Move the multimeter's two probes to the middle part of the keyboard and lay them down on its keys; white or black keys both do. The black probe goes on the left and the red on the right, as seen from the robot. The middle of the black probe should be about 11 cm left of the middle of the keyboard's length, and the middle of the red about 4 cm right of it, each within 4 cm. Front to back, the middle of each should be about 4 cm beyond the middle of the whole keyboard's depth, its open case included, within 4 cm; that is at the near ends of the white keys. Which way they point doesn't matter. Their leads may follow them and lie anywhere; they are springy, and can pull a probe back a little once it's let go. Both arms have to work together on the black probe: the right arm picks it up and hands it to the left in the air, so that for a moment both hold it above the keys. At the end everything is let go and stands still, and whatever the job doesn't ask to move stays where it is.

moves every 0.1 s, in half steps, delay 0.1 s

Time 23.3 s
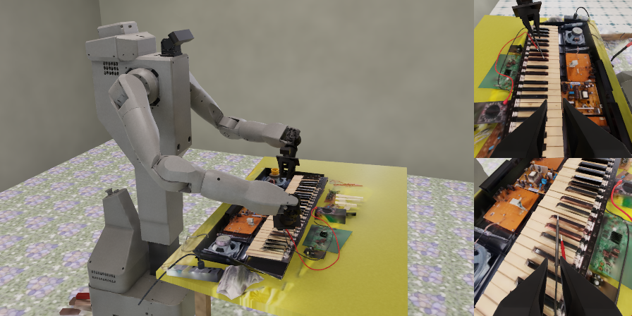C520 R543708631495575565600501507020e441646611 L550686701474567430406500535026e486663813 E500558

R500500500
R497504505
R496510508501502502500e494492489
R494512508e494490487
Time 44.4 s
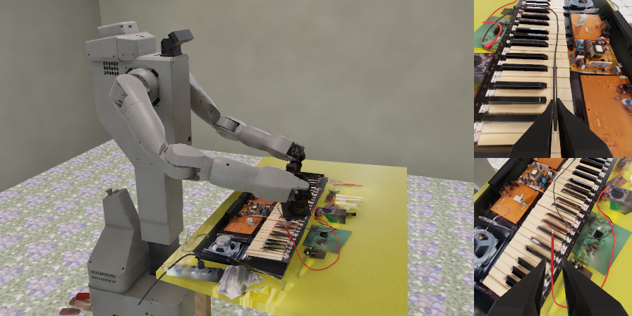C520 R550698626492581558599500515027e449634608 L560715726475567430406500534007e481665819 E500558

R500516500
R508504498
R507506502
R503512503
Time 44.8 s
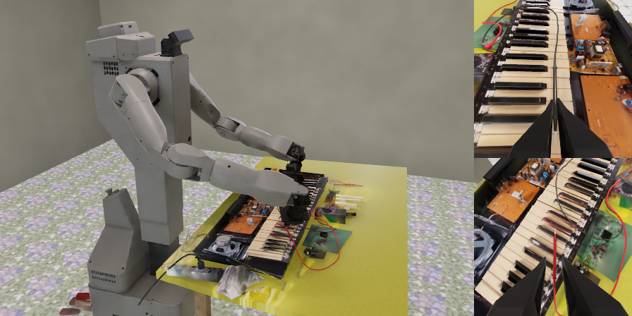C520 R549703627490581558599501516027e449634608 L560715726475567430406500534007e481665819 E500558

R501514504
R502514508e507492502
R500512506e506492500
hold
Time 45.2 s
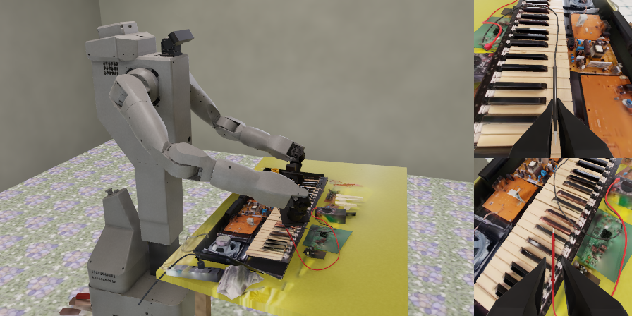C520 R549705628491581558599500515027e450634608 L560715726475567430406500534007e481665819 E500558

R505492496
R504494499
R502496499
hold
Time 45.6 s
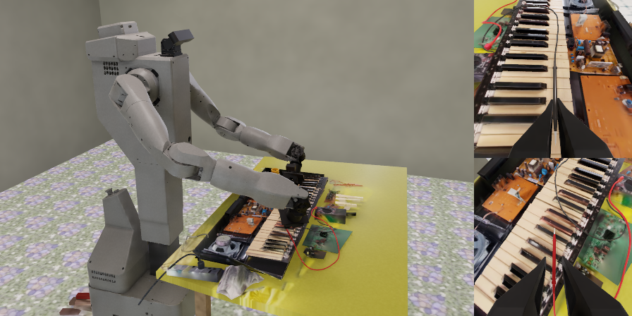C520 R549706628491581558599500515027e450633608 L560715726475567430406500534007e481665819 E500558

hold
L500500500500500500514
L500500500500500500512
L500500500500500500507
hold
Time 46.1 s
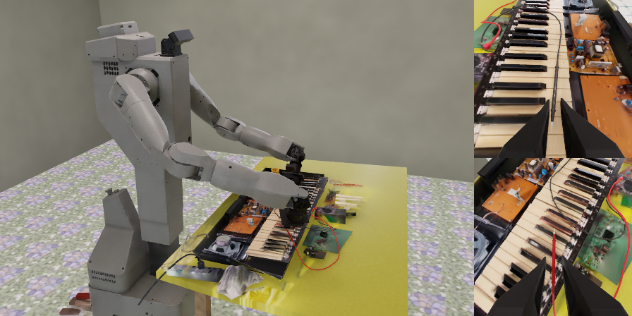C520 R549705628491581558599500515027e450633608 L560716726475567430406500534018e481665819 E500558

hold
hold
L504478505
L505458509
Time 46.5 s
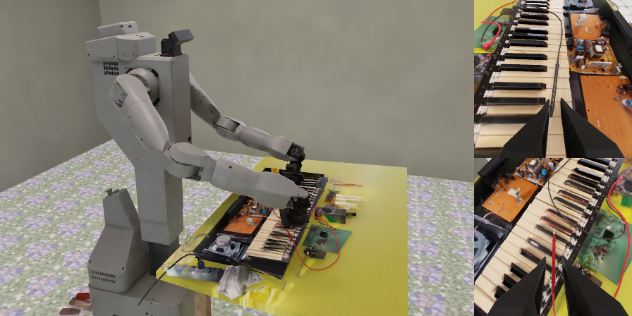C520 R549705628491581558599500515027e450633608 L560716726475567430406500534018e481664819 E500558

L508442518
L515432533
L521422548
L524416555
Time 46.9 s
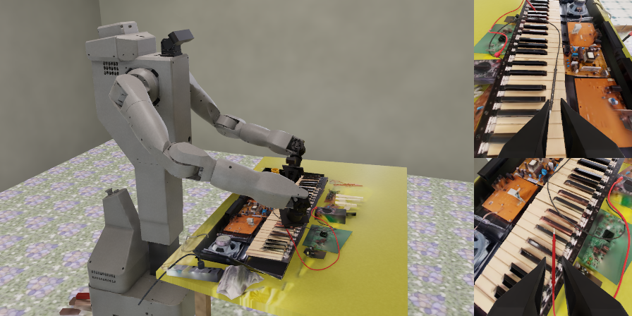C520 R549705628491581558599500515027e450633608 L560706729474567430406499535018e482662823 E500558

L521422548
L520436542
L509466522
L505488509
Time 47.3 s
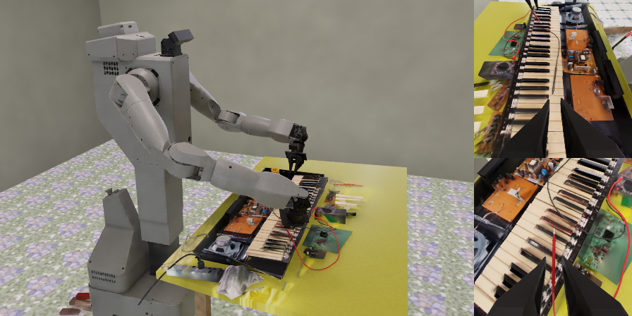C520 R549705628491581558599500515027e450633608 L564692737475567430406500534018e484658829 E500558

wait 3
L497496499
hold
R499506503
R497510505
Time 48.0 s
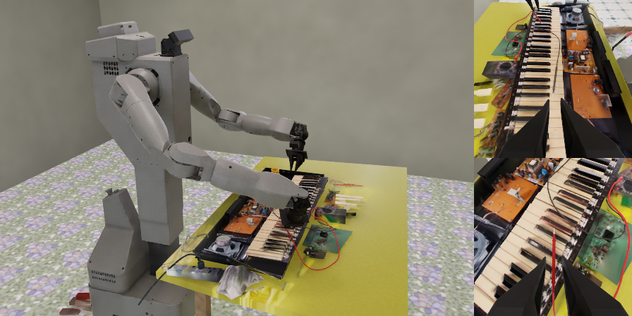C520 R549705628491581558599500515027e450633608 L565691738475567430406500534018e484657829 E500558

R494512506499502503500
R494514506
R492516509
R490518507
R490518509e494498494
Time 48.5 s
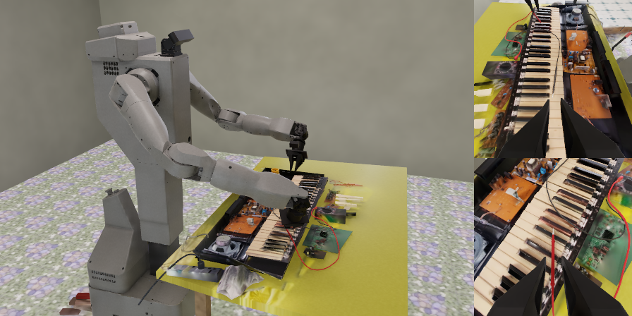C520 R549706629492581558599499515027e450634608 L565691738475567430406500534018e484657829 E500558

R493516511500502500500e496496493
R495506506
R499502503
R499506503
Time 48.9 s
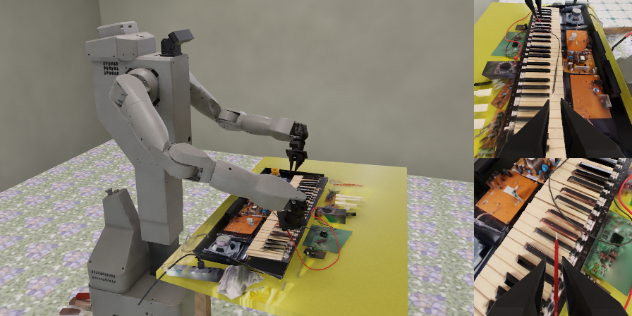C520 R547710631491581557599500516027e449634608 L565691738475567430406500534018e484657829 E500558

R498512507
R497514511
R496514514
R493516513
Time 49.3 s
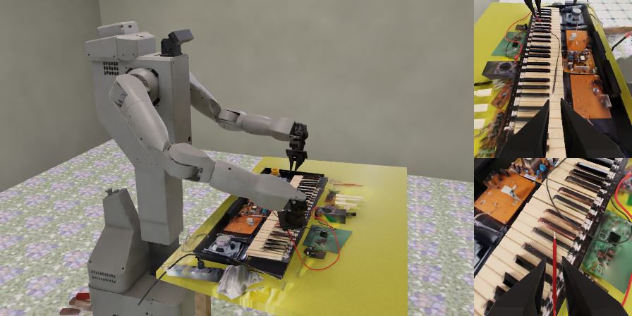C520 R548710631492581558599499514027e449634608 L565691738475567430406500534018e484657829 E500558

R494518514
R494518514
R496518514
R495520510
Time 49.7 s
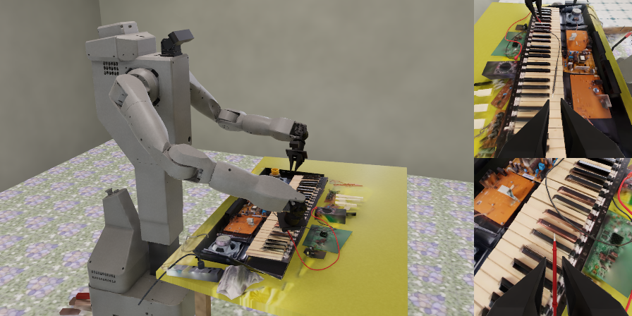C520 R548712633493581558599499514027e449635608 L565691738475567430406500534018e484657829 E500558

R496520508
R500500500
R500500500
hold
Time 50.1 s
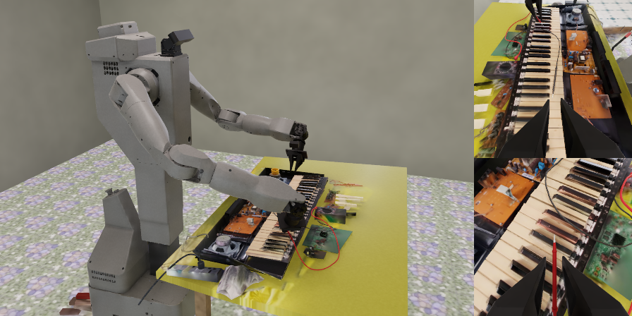C520 R548713633492581558599499514027e449635609 L565691738475567430406500534018e484657829 E500558

R499504503
R498504507500500500495
R496504514500500500495
R498504513500500500494
R497506511
R496512508
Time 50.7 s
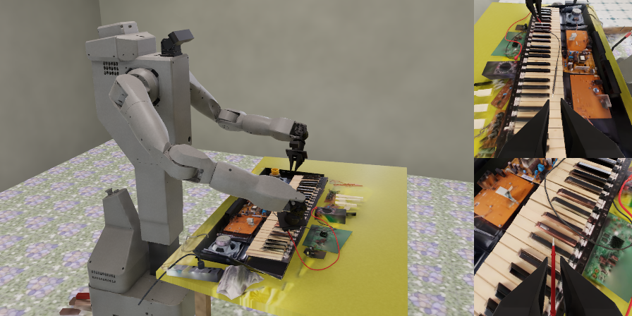C520 R548712635493581558599498514020e449635609 L565691738475567430406500534018e484657829 E500558

R495516506
R496518508
R495518506
R497518503
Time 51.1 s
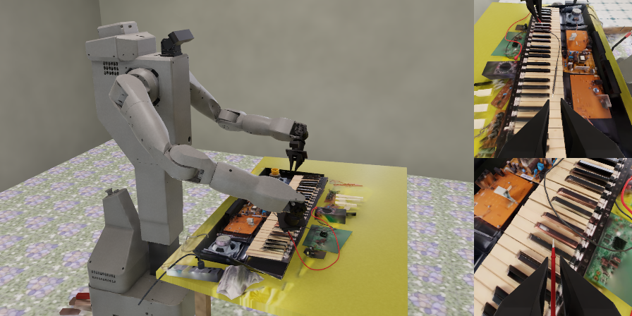C520 R548714636493581558599499514019e449636610 L565691738475567430406500534018e484657829 E500558

R494516502
R494514502
R496512501
R496512501
R496514501
R500500500
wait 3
R498502501500500500495
R500502500500500500495
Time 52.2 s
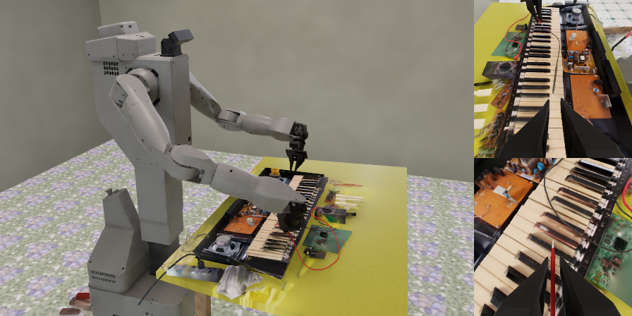C520 R548714636492581558599499515018e450636610 L565691738475567430406500534018e484657829 E500558

R497502499500500500492
R498502501500498500493
R497502499500500500495
R498500501500500500495
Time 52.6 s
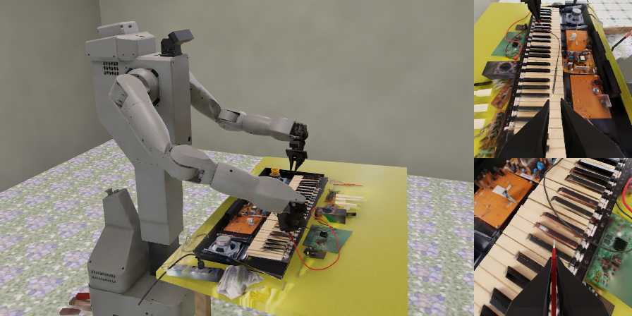C520 R548714636492581558599499515008e450636610 L565691738475567430406500534018e484657829 E500558

R500500500500500500495
R500502500500500500495
R500472500500500500506
R500444500
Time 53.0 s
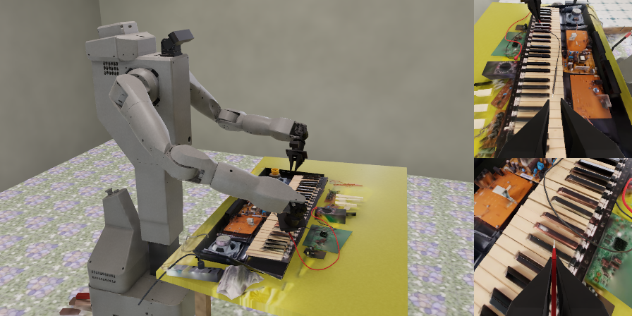C520 R548714636492581558599499515007e449636609 L565691738475567430406500534018e484657829 E500558

R502416527502506499500
R505404542501512497500
R506430559501516497500
R503468568501518497500
